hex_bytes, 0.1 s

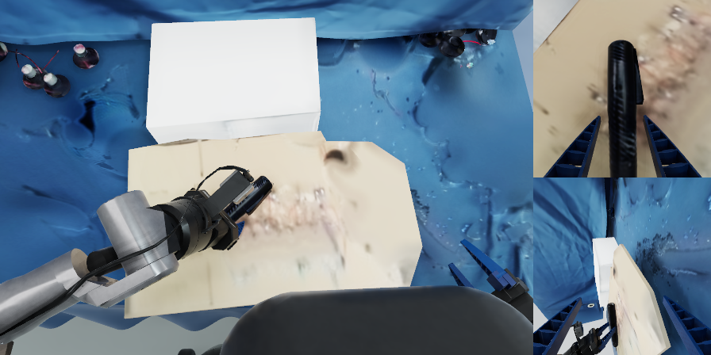R 349 748 78, -44 33 84, 16 94 -29, 100. L -72 790 169, 36 86 35, 69 0 -73, 53. Camera 899, 0 96 30, 100 0 0

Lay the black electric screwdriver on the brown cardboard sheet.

8008008008008008000028038037FF800800800736
